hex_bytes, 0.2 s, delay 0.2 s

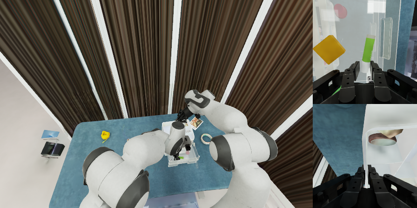R 138 862 663, -62 78 -7, 13 1 -99, 5. L 107 950 422, 1 100 -9, 14 -9 -99, 23. Camera 1103, -2 71 70, 100 2 0

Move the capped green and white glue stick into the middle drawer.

800800800800800800FFF800800800800800800BA0
